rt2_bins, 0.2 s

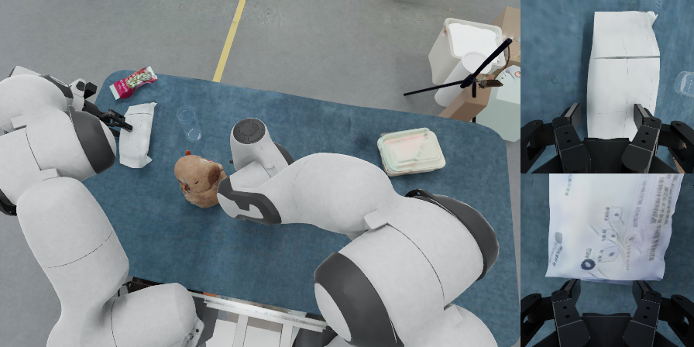R 415 108 66, 0 0 -100, -97 -23 0, 59. L 519 571 42, 11 -54 -84, 17 -82 55, 62. Camera 86 17 1009, 36 7 -93, 20 -98 0

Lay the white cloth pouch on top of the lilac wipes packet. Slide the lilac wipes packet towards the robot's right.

0 136 115 129 128 127 117 76 128 124 122 128 128 128 69
